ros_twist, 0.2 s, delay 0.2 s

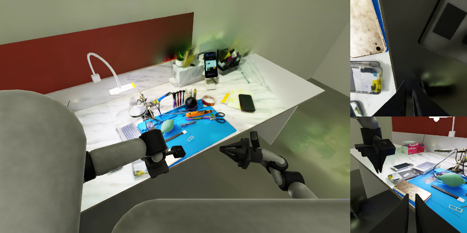R 433 -122 161, 22 98 -1, 98 -22 0, 7. L 370 127 96, 2 -3 -100, -92 -40 -1, 7. Base. Camera 63 59 721, 70 0 -72, 0 -100 0

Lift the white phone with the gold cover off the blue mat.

right_twist: {linear: {x: 0.000, y: 0.000, z: 0.000}, angular: {x: 0.00, y: 0.00, z: 0.00}}
right_gripper: {position: 0.008}
left_twist: {linear: {x: 0.000, y: 0.000, z: 0.000}, angular: {x: 0.00, y: 0.00, z: 0.00}}
left_gripper: {position: 0.007}
cmd_vel: {linear: {x: 0.040, y: -0.031}, angular: {z: 0.05}}
